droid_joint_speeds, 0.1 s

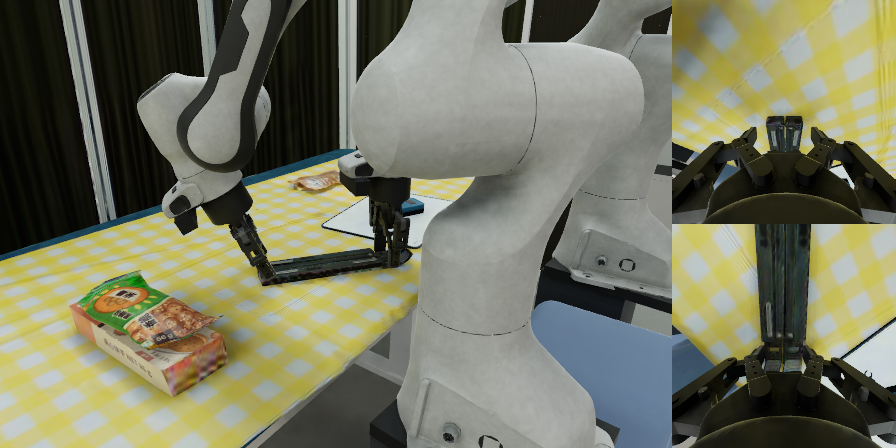R joints -94 -16 142 -156 42 165 -95, 296 -16 18, -1 0 -100, 85 -53 -1, 58. L joints -34 22 31 -139 -47 133 -67, 412 178 29, -23 -36 -90, 85 -53 0, 85. Camera -184 667 412, 61 -69 -38, -75 -66 0

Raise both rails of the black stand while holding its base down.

[0.00, 0.00, 0.00, 0.00, 0.00, 0.00, 0.00, 0.80, 0.00, -0.01, 0.00, -0.01, 0.02, -0.01, -0.01, 0.05]
